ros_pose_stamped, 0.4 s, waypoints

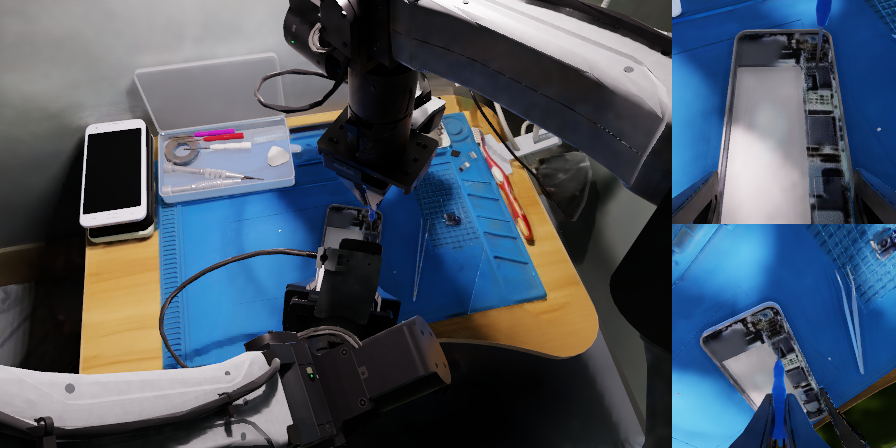R 311 -62 90, -11 -4 -99, -55 -83 9, 8. L 226 -28 16, 75 -14 -65, -18 -98 0, 72. Camera 53 2 548, 44 -4 -90, -4 -100 3
right_pose: {position: {x: 0.3109, y: -0.0619, z: 0.0901}, orientation: {x: 0.955, y: -0.292, z: -0.045, w: 0.035}}
right_gripper: {position: 0.0077}
left_pose: {position: {x: 0.2257, y: -0.0283, z: 0.0161}, orientation: {x: 0.904, y: -0.082, z: 0.417, w: 0.037}}
left_gripper: {position: 0.0723}

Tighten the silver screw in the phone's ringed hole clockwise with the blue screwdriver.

right_pose: {position: {x: 0.3290, y: -0.0553, z: 0.0901}, orientation: {x: 0.935, y: -0.355, z: -0.010, w: 0.014}}
right_gripper: {position: 0.0000}
left_pose: {position: {x: 0.2258, y: -0.0282, z: 0.0162}, orientation: {x: 0.904, y: -0.082, z: 0.417, w: 0.037}}
left_gripper: {position: 0.0680}
